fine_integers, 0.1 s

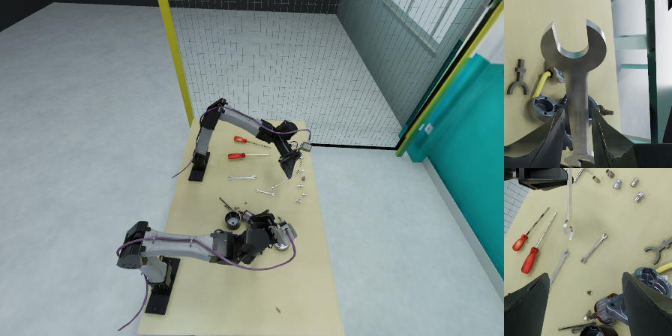R 403 -123 283, 53 82 -22, 55 -52 -65, 55. L 482 139 202, 54 -76 -37, -9 -48 87, 20. Camera 371 -534 1057, -6 63 -77, 100 10 1
40341,-12280,28293,-18889,-2523,-9872,5532,48153,13873,20214,19861,2551,6365,2008

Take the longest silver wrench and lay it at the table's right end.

36326,-8186,27339,-17017,-3834,-7618,5498,41986,8203,25920,17753,-1374,6132,0
